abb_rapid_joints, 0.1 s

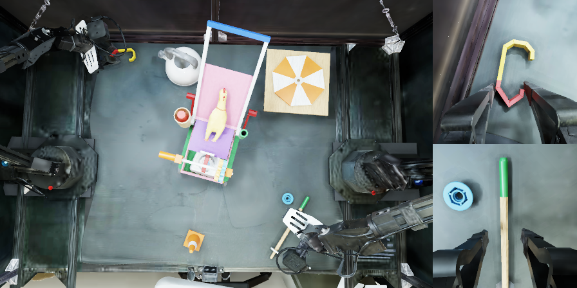R joints 35 -8 46 1 48 -20, -154 -260 43, -4 2 -100, -56 -83 1, 36. L joints 85 14 34 -54 39 107, 368 326 15, 18 -55 -81, -95 -32 0, 33. Camera 11 3 855, 8 -1 -100, 1 -100 2
T_ROB_R: MoveAbsJ [35.2,-7.6,46.0,0.9,48.2,-20.5], vmax, fine, tool0;
T_ROB_R: g_MoveTo 36.0;
T_ROB_L: MoveAbsJ [84.8,13.9,33.8,-53.9,39.2,107.3], vmax, fine, tool0;
T_ROB_L: g_MoveTo 33.2;

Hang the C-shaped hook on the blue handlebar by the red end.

T_ROB_R: g_MoveTo 35.5;
T_ROB_L: MoveAbsJ [78.0,5.2,30.6,-40.0,42.9,98.7], vmax, fine, tool0;
T_ROB_L: g_MoveTo 20.2;
